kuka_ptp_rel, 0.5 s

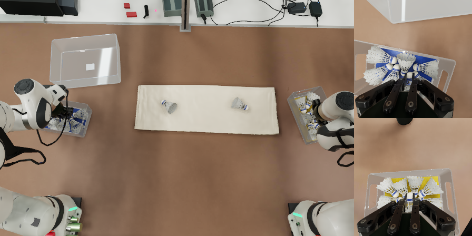R joints 15 9 -28 -154 -39 173 103, 447 -615 61, 19 -21 -96, -96 -26 -13, 19. L joints -15 7 19 -153 -3 160 5, 425 566 54, -1 0 -100, 7 -100 0, 19. Camera 11 14 1241, 33 2 -94, 2 -100 -1

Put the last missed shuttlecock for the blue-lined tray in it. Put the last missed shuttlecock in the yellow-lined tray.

R: PTP_REL {A1 0.14, A2 -0.30, A3 -0.13, A4 0.06, A5 -1.02, A6 -0.39, A7 0.84}
R: GRIP(37.7)
L: PTP_REL {A1 0.66, A2 -0.25, A3 -0.49, A4 -0.06, A5 0.09, A6 -0.01, A7 0.06}
L: GRIP(38.1)
